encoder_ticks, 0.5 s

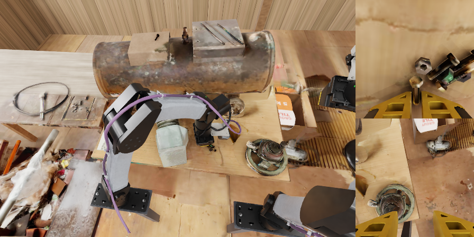R joints -24 77 96 -84 -5 -12, 254 -350 297, 43 -10 -90, -20 -98 1, 29. L joints -47 116 78 -49 1 31, 253 -27 12, 1 -5 -100, -98 -22 0, 5. Camera -90 -20 694, 54 14 -83, 14 -99 -7
1772,2921,3140,1096,1990,1912,29,1513,3367,2934,1486,2064,2395,5

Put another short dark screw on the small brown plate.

1772,2921,3140,1096,1990,1912,29,1511,3294,2938,1481,2065,2389,0
